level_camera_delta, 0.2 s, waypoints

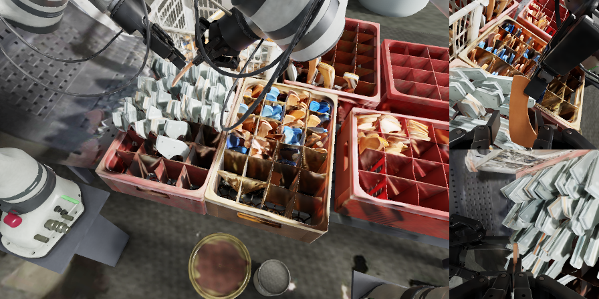R -61 387 492, -67 71 21, 68 70 -22, 4. L -107 401 505, 67 71 -22, 13 -40 -91, 47. Camera 718, 0 85 53, 100 0 0

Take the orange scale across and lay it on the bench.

R500500500501499499497 L506505499499498500501
